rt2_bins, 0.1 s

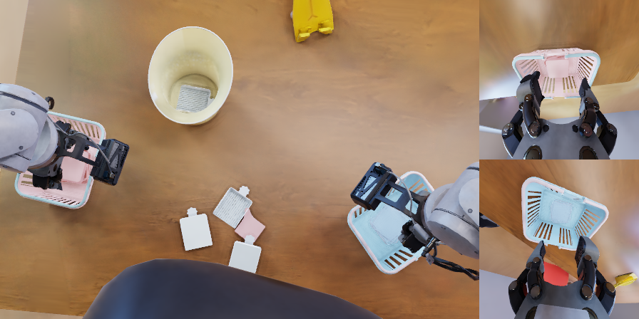R 344 -244 126, 0 0 -100, 94 -34 0, 61. L 266 349 106, -1 1 -100, -100 -2 1, 71. Camera 195 12 1055, 17 6 -98, 30 -95 0

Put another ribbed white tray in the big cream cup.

0 128 128 128 128 128 128 126 125 117 129 128 129 115 120
